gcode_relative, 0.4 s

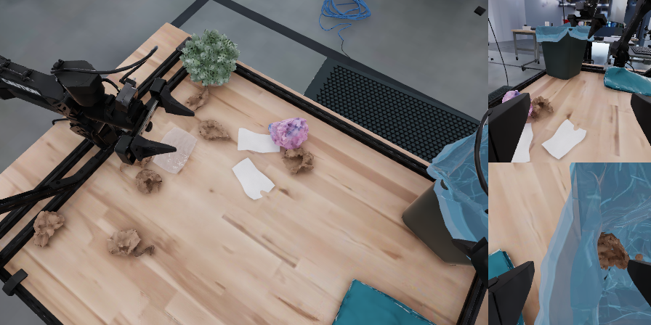R 190 -297 204, 16 42 -90, 94 -34 1, 78. L 65 225 183, 29 -96 -2, -95 -29 5, 80. Camera -110 -60 710, 33 25 -91, 57 -82 -1

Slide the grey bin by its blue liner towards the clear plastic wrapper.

T1 G91 G1 X-0.4 Y0.2 Z0.6 A0.0 B-0.1 C0.2 S39.0
